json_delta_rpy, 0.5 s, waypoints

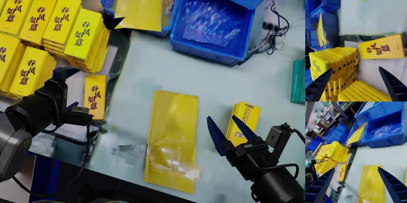R 332 -140 245, 66 66 -35, 34 -69 -64, 96. L 329 270 148, 64 -19 -74, -76 -5 -65, 102. Camera 175 -6 1013, 20 6 -98, 28 -96 0

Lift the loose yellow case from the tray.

{"right": {"position": {"x": 1.5, "y": 59.0, "z": -6.6}, "rotation": {"roll": 18.1, "pitch": 11.4, "yaw": 10.3}}, "left": {"position": {"x": 5.3, "y": -24.4, "z": -41.8}, "rotation": {"roll": 23.1, "pitch": 7.7, "yaw": -21.7}}}
